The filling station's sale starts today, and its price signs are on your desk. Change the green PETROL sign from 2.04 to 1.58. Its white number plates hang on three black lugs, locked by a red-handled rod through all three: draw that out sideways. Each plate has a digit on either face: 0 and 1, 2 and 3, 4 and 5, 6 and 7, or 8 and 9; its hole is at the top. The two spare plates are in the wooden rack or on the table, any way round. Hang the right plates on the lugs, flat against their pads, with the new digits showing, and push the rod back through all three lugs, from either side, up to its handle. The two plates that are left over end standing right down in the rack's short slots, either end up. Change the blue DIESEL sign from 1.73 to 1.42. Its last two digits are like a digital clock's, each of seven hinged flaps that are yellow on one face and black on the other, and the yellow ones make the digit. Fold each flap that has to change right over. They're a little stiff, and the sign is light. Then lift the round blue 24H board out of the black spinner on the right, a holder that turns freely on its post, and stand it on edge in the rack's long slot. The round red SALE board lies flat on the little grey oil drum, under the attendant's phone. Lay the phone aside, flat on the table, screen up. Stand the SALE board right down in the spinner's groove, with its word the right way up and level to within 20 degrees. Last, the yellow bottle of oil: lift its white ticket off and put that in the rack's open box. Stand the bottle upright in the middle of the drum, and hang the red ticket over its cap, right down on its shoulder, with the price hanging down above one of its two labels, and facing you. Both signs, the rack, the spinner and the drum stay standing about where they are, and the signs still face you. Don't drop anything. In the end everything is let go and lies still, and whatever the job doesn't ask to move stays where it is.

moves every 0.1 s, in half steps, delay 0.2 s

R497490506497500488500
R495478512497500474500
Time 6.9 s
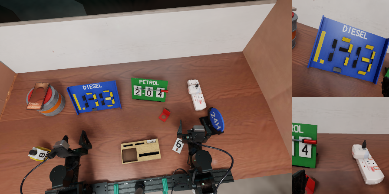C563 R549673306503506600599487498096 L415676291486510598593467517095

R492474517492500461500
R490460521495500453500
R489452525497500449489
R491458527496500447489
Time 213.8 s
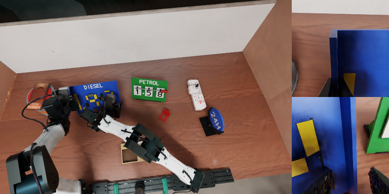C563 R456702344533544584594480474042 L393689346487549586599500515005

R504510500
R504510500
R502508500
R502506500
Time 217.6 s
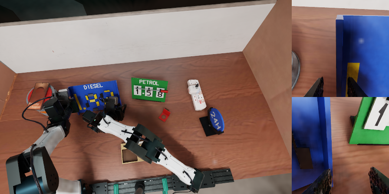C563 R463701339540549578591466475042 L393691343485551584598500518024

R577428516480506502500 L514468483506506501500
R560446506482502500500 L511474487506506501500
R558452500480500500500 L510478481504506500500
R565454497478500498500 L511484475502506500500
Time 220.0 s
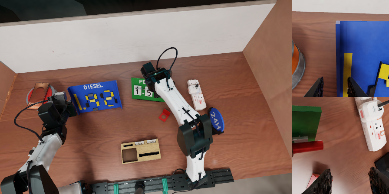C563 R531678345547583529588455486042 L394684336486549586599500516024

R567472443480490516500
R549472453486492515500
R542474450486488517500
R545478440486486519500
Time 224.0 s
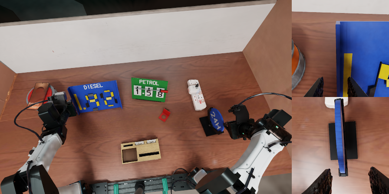C563 R590675301490588547598500521042 L394683336486549586599500516024

R494496501
R496500500
hold
hold
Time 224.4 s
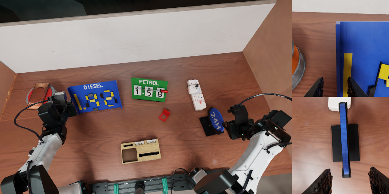C563 R589675301489587549598500522042 L394683336486549586599500516024

hold
R495512508
R490522515
R489520513
R489522511
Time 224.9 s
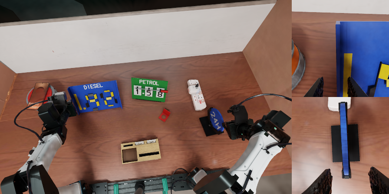C563 R589676301489586549597499523042 L394683336486549586599500516024

R495520512
R495522510498504500500
R497516506
R500516504496504500500
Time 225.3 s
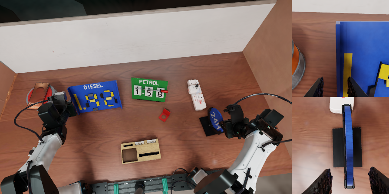C563 R587679304489586550597499524042 L394683336486549586599500516024

R501514506496504498500
R501518506496504498500
R501520506496504500500
R502518504496504500500
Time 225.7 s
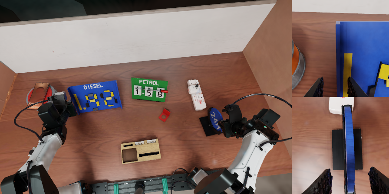C563 R587681305489586550597498524042 L394683336486549586599500516024

R502514502494504499500
R502510500494504501500
R502508500494504499500
R502508500496504500500
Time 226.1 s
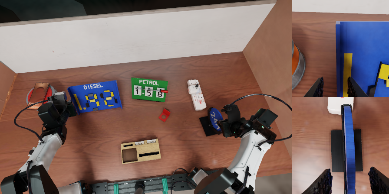C563 R587682305490586550597498523042 L394683336486549586599500516024

R502508500
R502506500
R502506500
R502504500
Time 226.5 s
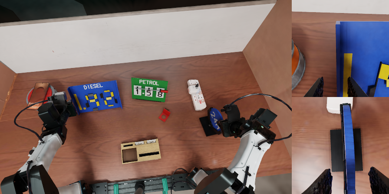C563 R587683305491586550597498522042 L394683336486549586599500516024

hold
hold
hold
hold
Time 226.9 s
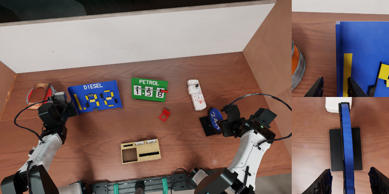C563 R587683305491587549598498521042 L394683336486549586599500516024

R500500500500500502460
R500500500500500500460
R500500502500500500484
R500500500500500500494
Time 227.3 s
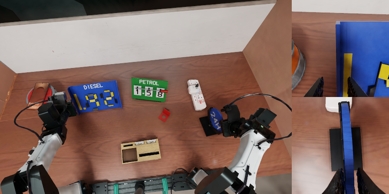C563 R587683305491587549598498521011 L394683336486549586599500516024

R500500500500500500494
R500500500500500500494
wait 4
R500496500
R500492500502500498494
R498480500507500495494
R496468498509500489494
R492456495513500487494
R491450493516498486494
R495440493518498484494
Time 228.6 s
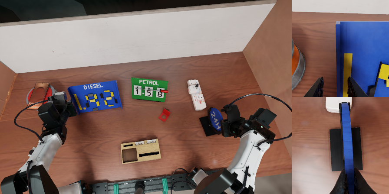C563 R587682305492586550598497521007 L394683336486549586599500516024

R496428498518498482494
R498418500515498488494
R498410504511496493494
R497400508511492495494
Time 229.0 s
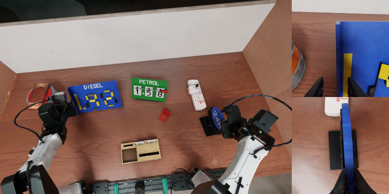C563 R586677303498584554597490520007 L394683336486549586599500516024

R495396512511488493494
R475414507505476492494
R457434505499464492494
R435452505497456492494
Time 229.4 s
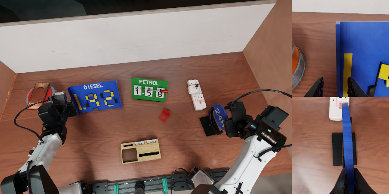C563 R584665302497585553597490522007 L394683336486549586599500516024

R425462506499456490494
R431470503501462490494
R432478495501466492494
R429484488499468492494
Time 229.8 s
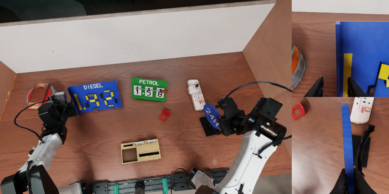C563 R573661303485587546590493543007 L394683336486549586599500516024

R423488484497468494494
R422492477497468494494
R423496472495468493494
R429500470495472493494
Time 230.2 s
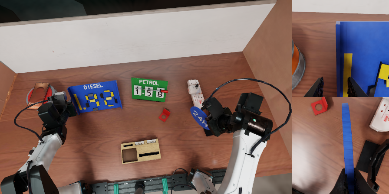C563 R560661302478589539580493560007 L394683336486549586599500516024

R431504464495472493494
R430506460493470493494
R438506459493474493494
R440506457495474491494
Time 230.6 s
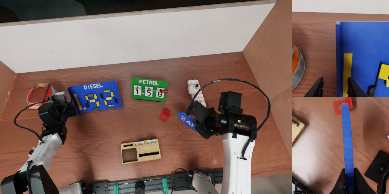C563 R547662298474592531566494575007 L394683336486549586599500516024

R441510451495472491494
R451508454495476491494
R453510453497474492494
R449512450497470490494
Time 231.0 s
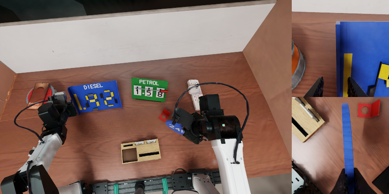C563 R535664292472594522549495587007 L394683336486549586599500516024

R458508457499476492494
R458510459501476490494
R455514455503472488494
R464510464503478492494
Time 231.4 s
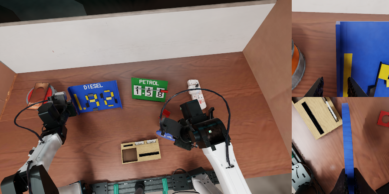C563 R526666285473595514532495595007 L394683336486549586599500516024

R463514468505478492494
R455518465505474490494
R461518468503476490494
R459520473503480490494
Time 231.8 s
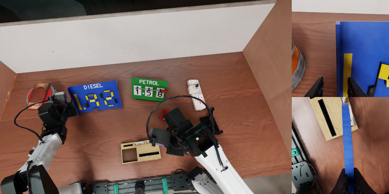C563 R518669278476597509513494599007 L394683336486549586599500516024

R454524481505480490494
R454526481505480492494
R467520486503486492494
R479522494503494494494
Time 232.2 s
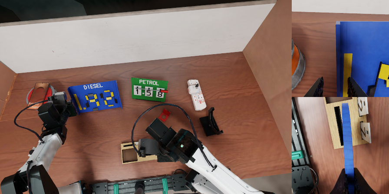C563 R509673273478597507496492600007 L394683336486549586599500516024

R486522500504496496494
R490524501
R494520501
R494516501502500498494
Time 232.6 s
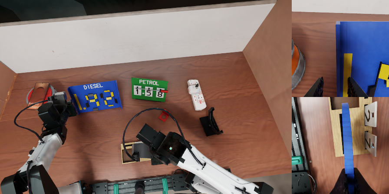C563 R504677271480598506489491599007 L394683336486549586599500516024

R496514502
R496514502502498498494
R496514502
R496512502
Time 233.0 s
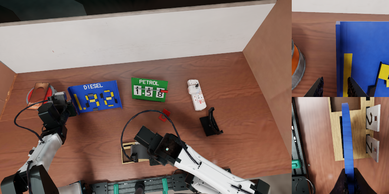C563 R502680271481598507489491599007 L394683336486549586599500516024

R498508502
hold
hold
R502498504
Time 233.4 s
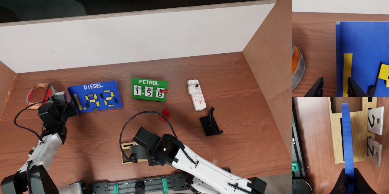C563 R502682271481598506488491599007 L394683336486549586599500516024

R502498504
hold
hold
R500504502498500498494
R500510502496500496494
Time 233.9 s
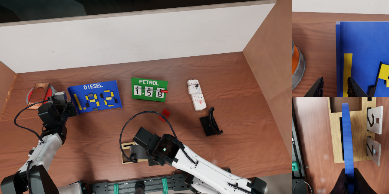C563 R502682271481598507488491599007 L394683336486549586599500516024

R500514500495500493494
R500514500497500494494
R500512500497500494494
R500512500497500494494
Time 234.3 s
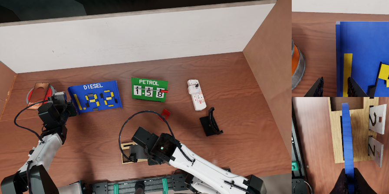C563 R502684271484599505488493599007 L394683336486549586599500516024

R500512500495500493494
R500512500495500493494
R500508500
hold
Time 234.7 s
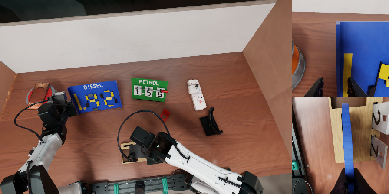C563 R502686271488599503487495599007 L394683336486549586599500516024

hold
hold
R502504498503498506494
R504510496507498513494
R507508495507498513494
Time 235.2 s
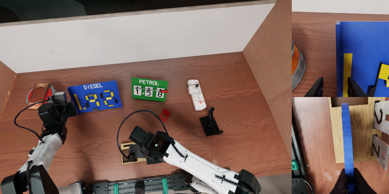C563 R502687271489599503487496599007 L394683336486549586599500516024

R507502495505500511494
R504504496503500508494
R505510494503500506494
R507512495503500506494
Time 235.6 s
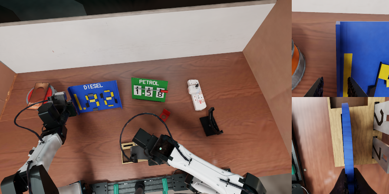C563 R502690271485599506488493599007 L394683336486549586599500516024

R504508496503500506494
R504506496
R502506498
R502506498
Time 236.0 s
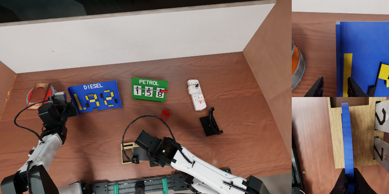C563 R503691271482598507488491599007 L394683336486549586599500516024

R500506498
R500506498
R500506498
R500506498
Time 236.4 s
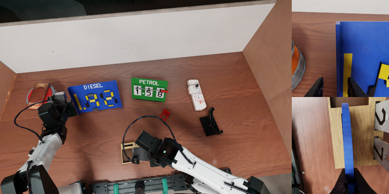C563 R503691270481598508488490599007 L394683336486549586599500516024

R500506498
R500506498
R500506498
R500506498
R500506498
R500506498
R498500500498500500528 L478486514494502501500
R496496502500498500528 L457470526490504503500
R496494502500498500519 L448460533491504505500
R500478500 L440454532493510507511
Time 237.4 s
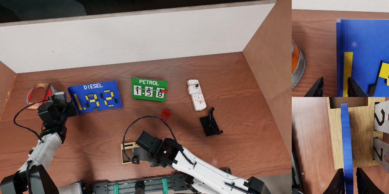C563 R503691271481598508488490599024 L393684336486552584599500516024

R502464500 L435464525487514507511
R500464502 L450474519491514505506
R497444506503500506500 L448474515493516505519
R506432501 L447476510490518503518
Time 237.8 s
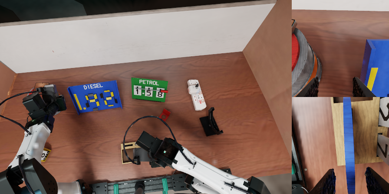C563 R505691270484598506488492599034 L382678340485558580599503516034

R502440504503500506500 L427474508488518503526
R493454507505500509500 L421472506490518503518
R493470507503500506500 L424476500494520501527
R495474506 L430482496496522500519
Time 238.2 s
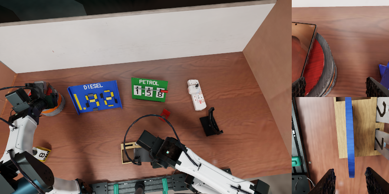C563 R506685269484599506488492599034 L371675340489565575599504512066

R493474507503500506500 L456488497498518500509
R493474507503500506500 L466498494500518498507
R495480506 L475502491498518496507
R500488502 L469506489499514494500
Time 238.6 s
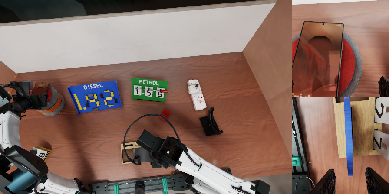C563 R505684269483598507488491599034 L359673339492569572600504507090

R500494500 L469506491500512496500
L479504494500512496500
L486504502502512496500
L489504509504510498500
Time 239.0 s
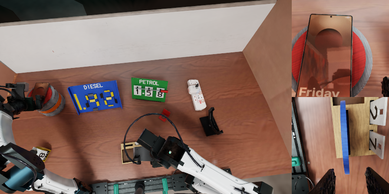C563 R505682270482598508488490599034 L354675336497572570600501503095

L491508511504508498500
L489510511504508496500
L487508511504506498500
L487504511504506498500
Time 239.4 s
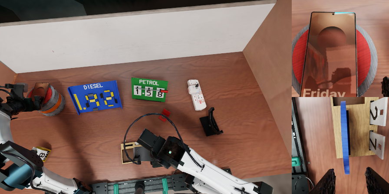C563 R505682270481598508488490599034 L352677337499572570600501500095

L491500509506506499500
L493496507506506499500
L495496506506504499500
L496496504504504498500
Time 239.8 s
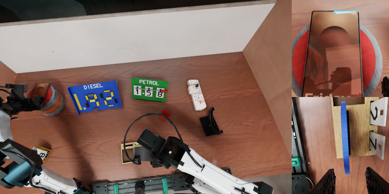C563 R505682270481598507488490599034 L351678337500572570600501500095

L498498504504504496500
L498498504504504496500
hold
hold
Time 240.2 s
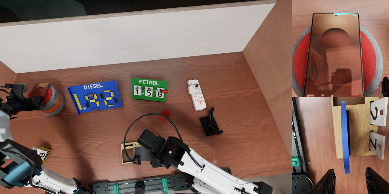C563 R505682270481598507488490599034 L351678338500571570600501499095

hold
hold
hold
hold
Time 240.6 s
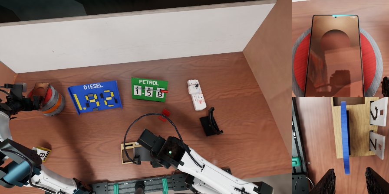C563 R505682270481598507488490599034 L351678338502570571600500498095

hold
L501512510
L504520519
L505524525
L505524525
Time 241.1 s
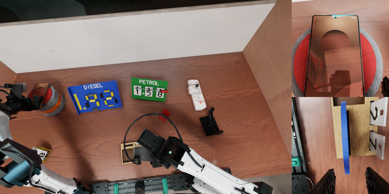C563 R505682270481598507488490599034 L350678339502570572600500497095

L506520521
L506516521
L508512523
L508510523
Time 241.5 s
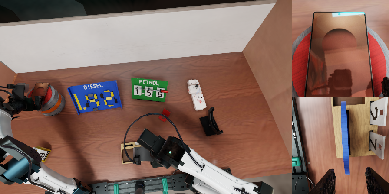C563 R505682270481598507488490599034 L349682340502570572600500498095

L510512523
L510510521
L508506517
L509502513
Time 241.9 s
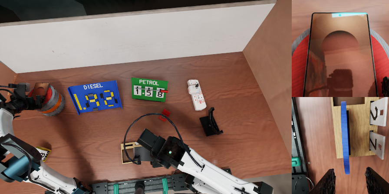C563 R505682270481598507488490599034 L349684342502570572600499497095

L507500511
L507502511
L507500511
L507502509
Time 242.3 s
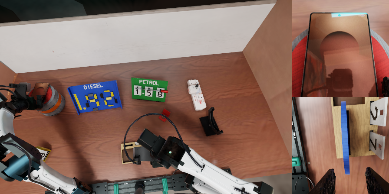C563 R505682270481598507488490599034 L349684343502570572600499497095

L504502504
hold
hold
hold
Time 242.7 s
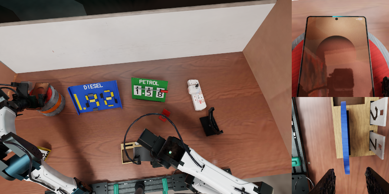C563 R505682270481598507488490599034 L350684344502570571600500498095

hold
hold
L500500500500500500474
L502500500500500500474
L502500500500500500488
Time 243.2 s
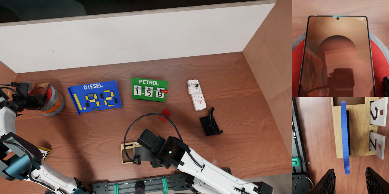C563 R505682270481598507488490599034 L350684344501570571600500498088

L500500498500500500493
L500500500500500500493
L500500498500500500493
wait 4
L499460490502500502490
L498422482502498502490
L493420455502490502490
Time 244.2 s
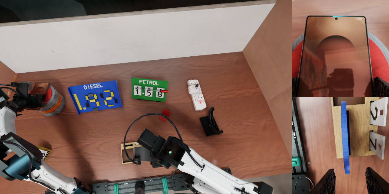C563 R505682270481598507488490599034 L350684344501570571600500498077

L487424434507484507490
L482430426509482509490
L471430416507478507490
L465434418508474505490
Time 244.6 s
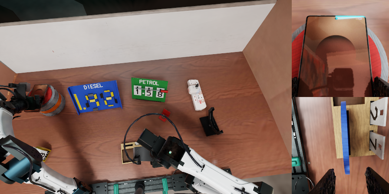C563 R505682270481598507488490599034 L351681338500573569600498502077

L461436413506472503490
L473444435506478503490
L466452438506478505490
L463464434506476505490
